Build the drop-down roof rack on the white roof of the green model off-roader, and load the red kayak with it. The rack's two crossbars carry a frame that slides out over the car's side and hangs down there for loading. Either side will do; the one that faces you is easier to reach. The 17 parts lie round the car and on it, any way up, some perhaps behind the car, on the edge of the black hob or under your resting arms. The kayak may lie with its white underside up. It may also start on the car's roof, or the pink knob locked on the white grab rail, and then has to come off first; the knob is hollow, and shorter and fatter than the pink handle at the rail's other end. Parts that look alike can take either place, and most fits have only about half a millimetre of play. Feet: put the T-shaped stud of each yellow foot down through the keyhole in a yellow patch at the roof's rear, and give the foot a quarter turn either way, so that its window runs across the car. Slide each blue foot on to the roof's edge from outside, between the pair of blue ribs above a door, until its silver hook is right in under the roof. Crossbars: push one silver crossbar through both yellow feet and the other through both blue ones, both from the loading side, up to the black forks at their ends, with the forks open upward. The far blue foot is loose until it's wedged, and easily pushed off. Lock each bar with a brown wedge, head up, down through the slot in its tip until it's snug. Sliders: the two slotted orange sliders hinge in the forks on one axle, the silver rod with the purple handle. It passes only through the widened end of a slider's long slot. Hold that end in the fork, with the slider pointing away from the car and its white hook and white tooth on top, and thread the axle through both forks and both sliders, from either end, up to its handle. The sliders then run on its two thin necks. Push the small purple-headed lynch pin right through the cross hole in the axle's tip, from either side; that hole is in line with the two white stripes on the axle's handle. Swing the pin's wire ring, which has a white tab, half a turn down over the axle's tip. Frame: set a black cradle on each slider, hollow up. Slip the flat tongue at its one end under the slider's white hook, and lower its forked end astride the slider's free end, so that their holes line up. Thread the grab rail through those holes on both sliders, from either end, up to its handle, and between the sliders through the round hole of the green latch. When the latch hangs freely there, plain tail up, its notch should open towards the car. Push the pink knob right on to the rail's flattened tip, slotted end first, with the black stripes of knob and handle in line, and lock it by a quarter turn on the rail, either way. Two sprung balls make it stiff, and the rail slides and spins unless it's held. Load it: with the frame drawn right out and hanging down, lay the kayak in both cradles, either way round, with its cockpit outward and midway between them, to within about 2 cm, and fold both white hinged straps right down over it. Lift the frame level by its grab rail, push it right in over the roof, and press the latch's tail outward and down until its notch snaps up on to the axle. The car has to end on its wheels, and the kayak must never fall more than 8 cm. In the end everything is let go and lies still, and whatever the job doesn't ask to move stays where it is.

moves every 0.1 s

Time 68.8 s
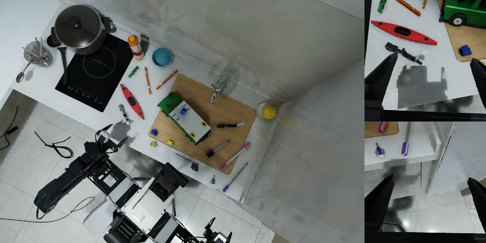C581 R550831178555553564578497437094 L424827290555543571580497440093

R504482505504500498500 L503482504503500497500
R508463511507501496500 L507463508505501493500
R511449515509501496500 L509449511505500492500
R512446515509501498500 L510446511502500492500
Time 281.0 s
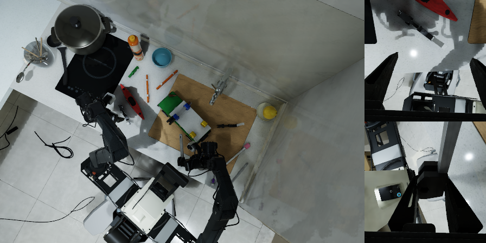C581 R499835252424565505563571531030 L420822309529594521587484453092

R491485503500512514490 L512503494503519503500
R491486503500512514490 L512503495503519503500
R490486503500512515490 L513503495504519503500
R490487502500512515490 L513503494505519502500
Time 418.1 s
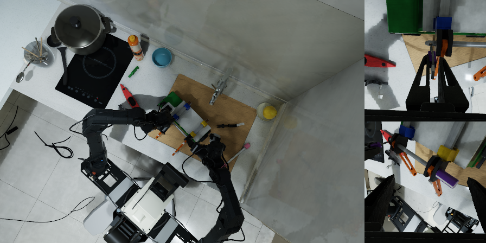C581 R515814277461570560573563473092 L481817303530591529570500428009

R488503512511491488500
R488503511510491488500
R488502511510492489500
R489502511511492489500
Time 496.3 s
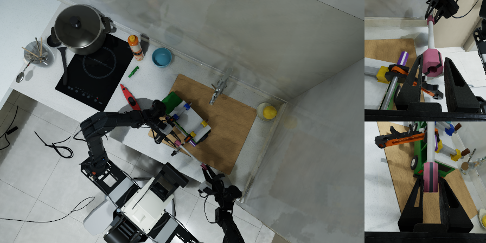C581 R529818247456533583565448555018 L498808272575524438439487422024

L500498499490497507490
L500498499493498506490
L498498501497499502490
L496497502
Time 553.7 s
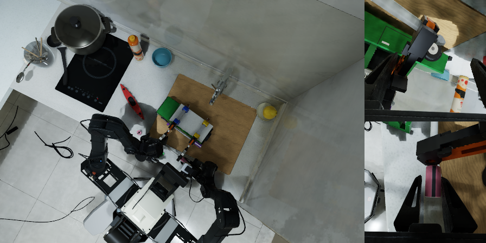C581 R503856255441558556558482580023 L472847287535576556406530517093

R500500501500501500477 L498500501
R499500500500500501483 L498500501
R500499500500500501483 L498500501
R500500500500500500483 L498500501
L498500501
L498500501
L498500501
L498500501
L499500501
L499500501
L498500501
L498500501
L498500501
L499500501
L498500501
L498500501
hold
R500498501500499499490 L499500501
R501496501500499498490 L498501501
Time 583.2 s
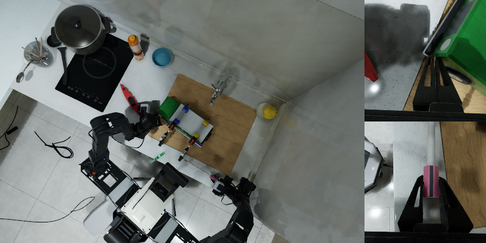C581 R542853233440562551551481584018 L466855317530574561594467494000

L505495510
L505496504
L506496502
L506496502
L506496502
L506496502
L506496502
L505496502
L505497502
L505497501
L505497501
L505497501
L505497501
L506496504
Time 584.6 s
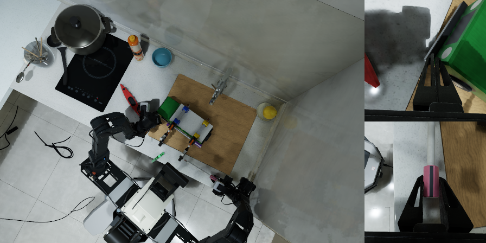C581 R542853233440562551551481584018 L466855319529573562594468495000

L506496507
L507496509
L508497508
L508498506
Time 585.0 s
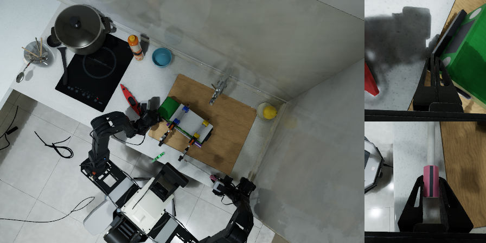C581 R542853233440562551551481584018 L466855322528573562595468495000

L508497506
L509497506500502498500
L509497506500502498500
L509497506500501497500
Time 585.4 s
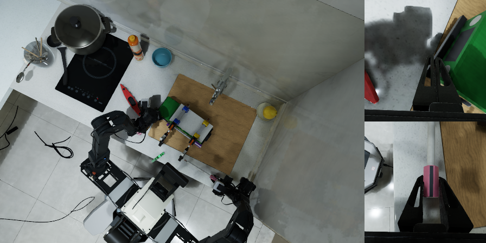C581 R542853233440562551551481584018 L466855324527573562595469495000

L510497506500501496500
L510497504500502496500
L509497501500502497500
L509496500500501497500
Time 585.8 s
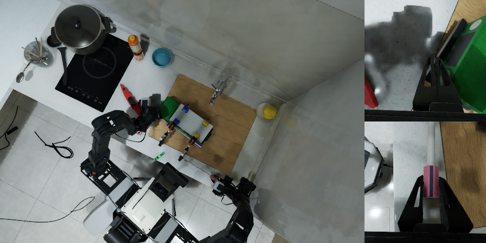C581 R542853233440562551551481584018 L466856326527573562595469495000

L509496500500501497500
L509496500500502496500
L509496500500502496500
L509496500500501496500
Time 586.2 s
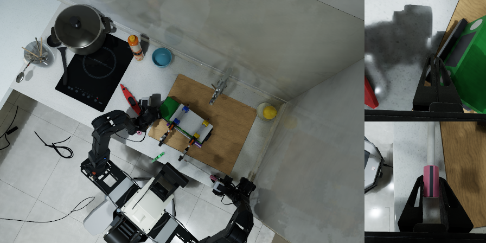C581 R542853233440562551551481584018 L466856326527574562595469495000

L509495500500501496500
L509495500500501496500
L509496500501501496500
L509496500501501496500
L509496500500501496500
L509495500500502496500
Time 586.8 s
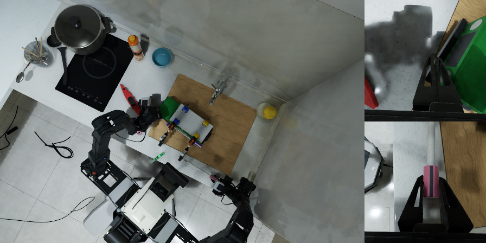C581 R542853233440562551551481584018 L466856326527574562595469495000

L505496501500501498500
L501497502
L497499503500500499500
L493500504501500501500
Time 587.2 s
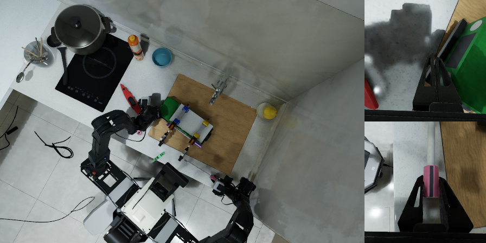C581 R542853233440562551551481584018 L467855327529573562594467494000

L489499496
L483501486499499502500
L479503479498499503500
L479501477499499503500
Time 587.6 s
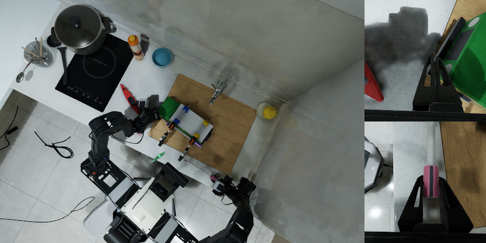C581 R542853233440562551551481584018 L464854323530572563594466494000

L481502476498500503500
L484503475497501502500
L493506476495502501500
L501510476493504501500
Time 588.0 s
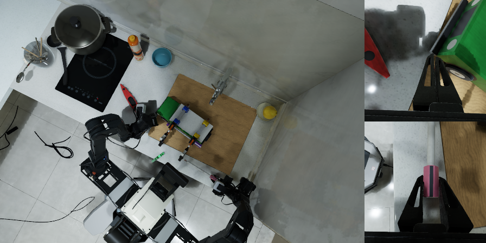C581 R542853233440562551551481584018 L463853315533573559593464493000

L506511478492505501500
L507512480492505501500
L508512481492505502500
L507513482492505502500
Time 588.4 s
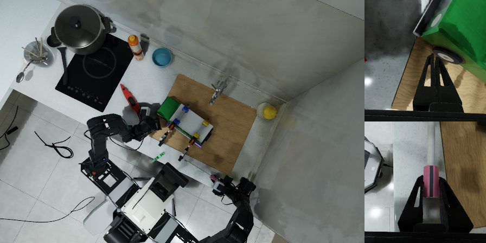C581 R542853233440562551551481584018 L468855309540576551591459490000

L501511487495503503500
L499510490496502503500
L500510490495502503500
L500510491495502503500
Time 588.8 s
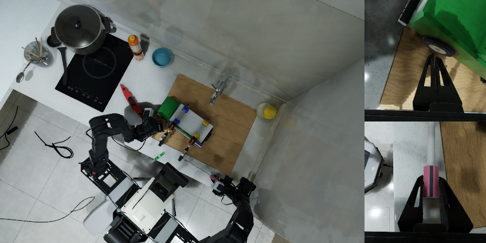C581 R542853233440562551551481584018 L473856306544578545589456488000

L499510492496502503500
L496509496497501504500
L494508501498500505500
L493507504499500505500
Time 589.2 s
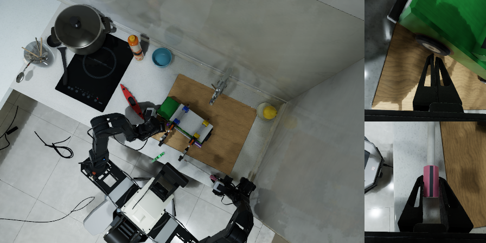C581 R542853233440562551551481584018 L476857306545579542589455488000

L492507504499500504500
L490508501499500504500
L490508498499500505500
L490508497499500505500
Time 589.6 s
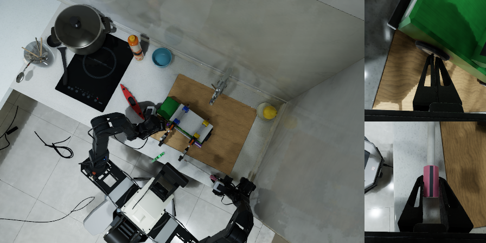C581 R542853233440562551551481584018 L476857307546578542589455488000

L490507497499500504500
L490507497499500505500
L490507497499500505500
L493505498500500503500
L495503499
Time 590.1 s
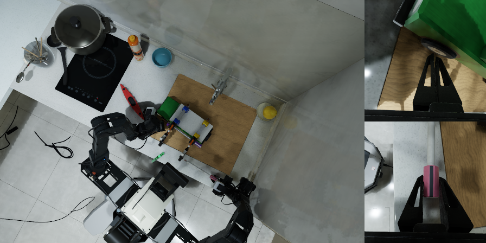C581 R542853233440562551551481584018 L474858306543580541590458487000

L497502499
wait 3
L500500502
L501500504
L502500505
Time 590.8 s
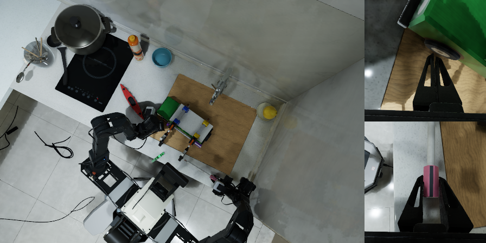C581 R542853233440562551551481584018 L473858307542580542590459488000

L504500505
L503500505
L503500505
L503500505
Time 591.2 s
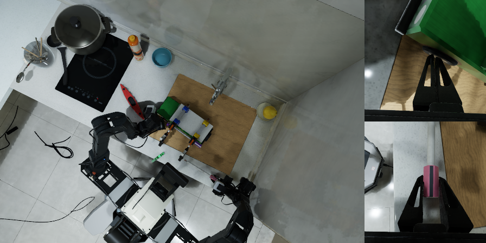C581 R542853233440562551551481584018 L474858309542580542590459488000

L503500506
L503499507
L504498508
L505497508
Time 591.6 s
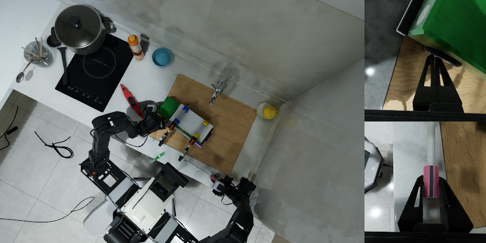C581 R542853233440562551551481584018 L474860309541582539591461487000

L505496508
L505495507502498498500
L505495507502498498500
L505495507502498498500
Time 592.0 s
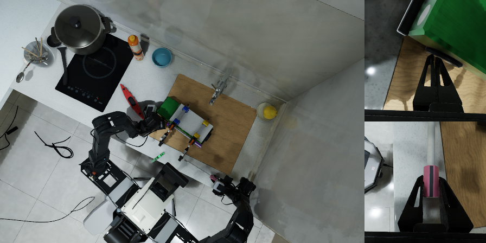C581 R542853233440562551551481584018 L474860309541583539591461487000

L505495507502498497500
L505494507502499497500
L505495507502499497500
L505495507502498497500
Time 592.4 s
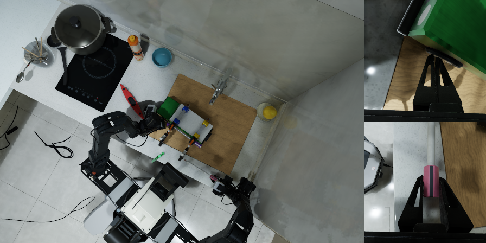C581 R542853233440562551551481584018 L474860309541583539591461487000

L505495507502498497500
L505495507502499498500
L505494507502499498500
L505494507502498497500
L505494507502498497500
L505495507502498497500
L505495508502498497500
L506494510502498497500
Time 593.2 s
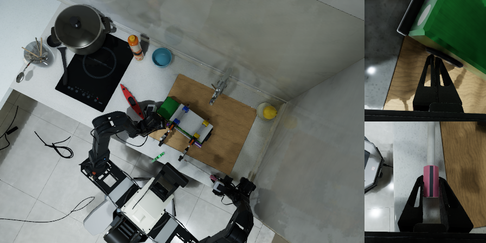C581 R542853233440562551551481584018 L474860309540583538591461487000

L507494511502498497500
L507494513503498497500
L508493514503498497500
L509493515504498496500
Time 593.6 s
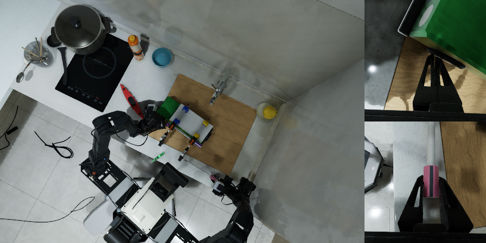C581 R542853233440562551551481584018 L474861309540584537592462487000

L509492515504498496500
L509491515504497496500
L509490514504497496500
L509490514505497495500
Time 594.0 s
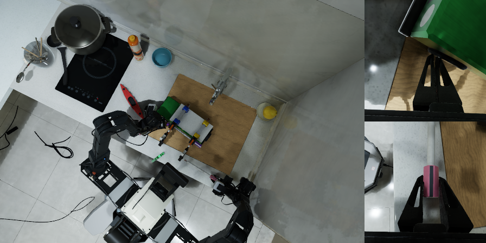C581 R542853233440562551551481584018 L474862309539585536592463487000

L509489514505497495500
L509489514505497495500
L509489514505497495500
L509490514504497495500
L509490514504497495500
L509490514505497495500
L509489514505497495500
L509489514505497495500
L509489514505497495500
L507489509505497495500
L506488504505497494500
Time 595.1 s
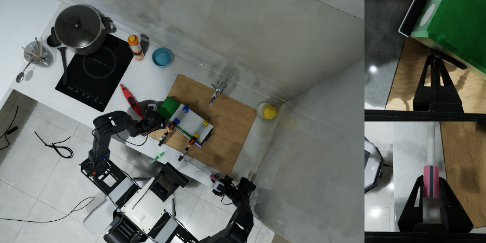C581 R542853233440562551551481584018 L474862310539584537592463487000

L504489500504497495500
L503490497503498496500
L502492495501500496500
L502494496
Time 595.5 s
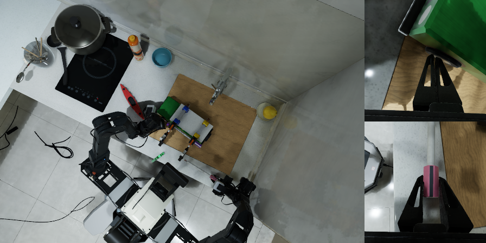C581 R542853233440562551551481584018 L474859309541581542591460488000

L500497494
L499498491
L497499489
L496501489
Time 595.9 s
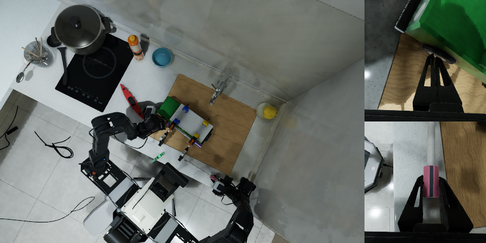C581 R542853233440562551551481584018 L474858308543579543590458488000

L496502491
L497502493
L497502494
L497503494
